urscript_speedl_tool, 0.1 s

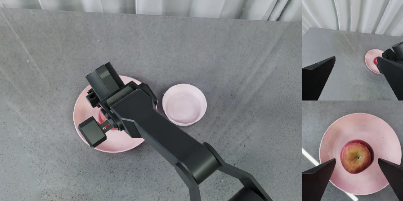R -91 704 284, -25 91 34, 80 -1 60, 86. L -298 402 162, -7 63 77, 100 0 9, 86. Camera 785, 0 91 42, 100 0 0

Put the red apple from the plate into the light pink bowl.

speedl(in_tool([-0.005, -0.002, 0.056, 0.00, 0.00, 0.00]), a=5) # right
rq_move(0) # right
speedl(in_tool([0.000, 0.000, 0.000, 0.00, 0.00, 0.00]), a=5) # left
rq_move(0) # left
